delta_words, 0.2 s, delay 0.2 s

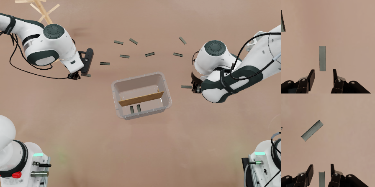R 244 1019 427, 0 100 0, -6 0 -100, 38. L -322 1023 502, -1 100 0, -19 0 -98, 40. Camera 1037, -1 93 36, 100 1 0

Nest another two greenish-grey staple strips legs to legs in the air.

R tipaway 0 close 38 L right 1 up 1 away 1 tipaway 0 close 40
